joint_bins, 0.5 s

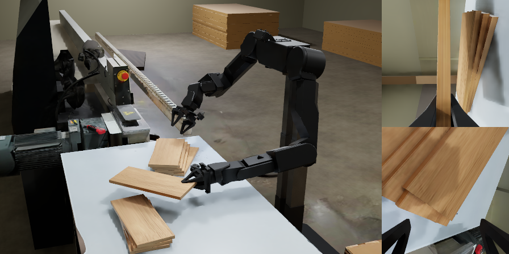R joints -19 44 34 -112 25 53 23, 412 -200 107, 63 31 -71, 65 30 70, 78. L joints 14 -22 -14 71 -65 7 -12, 566 325 94, 99 11 -3, -3 -1 -100, 11. Camera 1046 1679 835, -33 -88 -34, -94 35 0

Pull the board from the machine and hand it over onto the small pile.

119 126 126 134 107 155 141 212 152 130 132 81 129 144 134 0
